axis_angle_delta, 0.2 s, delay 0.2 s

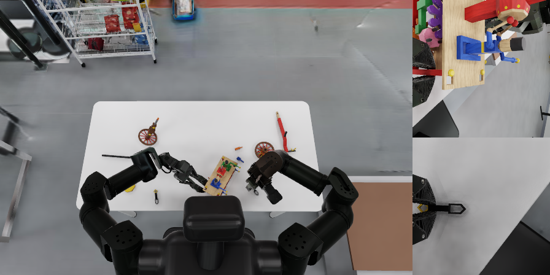R 309 -205 16, 1 0 -100, -61 79 -1, 8. L 284 17 62, -43 -75 -50, -87 49 0, 8. Camera 29 1 1346, 37 1 -93, 1 -100 -1

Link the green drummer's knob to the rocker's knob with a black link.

right position: 0.0 0.0 2.5; rotation: 0.70 -0.60 0.38 1.1; gripper: 0.0
left position: 0.0 0.0 0.0; rotation: -0.23 -0.49 0.84 0.1; gripper: 0.0
